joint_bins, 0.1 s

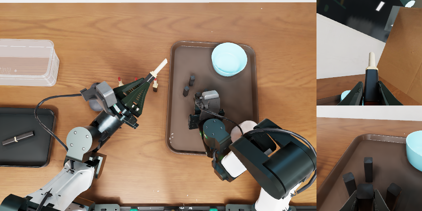R joints 37 110 18 75 23 9, 348 -84 73, 94 18 -28, 18 -98 -4, 14. L joints -19 73 14 77 27 -32, 297 76 293, 67 -69 29, -74 -57 35, 14. Camera 26 42 908, 34 0 -94, 0 -100 0

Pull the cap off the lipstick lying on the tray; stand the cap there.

128 133 128 133 128 128 0 128 128 128 128 128 128 0
